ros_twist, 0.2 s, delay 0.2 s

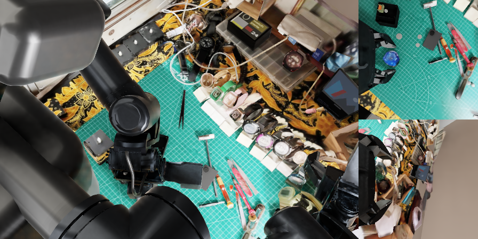R 462 -330 153, 79 22 -57, 26 -97 -2, 107. L 180 -42 15, 5 -8 -100, -82 -57 0, 65. Camera -15 -304 1011, 34 31 -89, 67 -75 0

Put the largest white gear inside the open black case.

right_twist: {linear: {x: 0.000, y: 0.000, z: 0.000}, angular: {x: 0.00, y: 0.00, z: 0.00}}
right_gripper: {position: 0.107}
left_twist: {linear: {x: 0.000, y: 0.000, z: 0.082}, angular: {x: 0.01, y: 0.01, z: -0.15}}
left_gripper: {position: 0.065}
